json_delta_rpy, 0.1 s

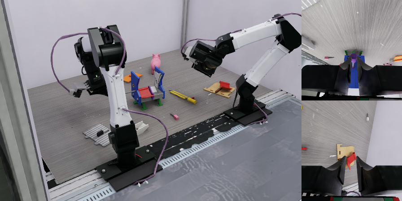R 216 -262 132, 79 -34 -52, 19 -67 72, 24. L 331 181 87, -4 -21 -98, 99 -15 -1, 14. Camera -726 720 745, 71 -50 -50, -58 -82 0

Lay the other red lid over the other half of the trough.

{"right": {"position": {"x": -7.4, "y": -9.0, "z": -4.8}, "rotation": {"roll": -1.7, "pitch": 1.9, "yaw": -1.6}}, "left": {"grip": 0.00}}
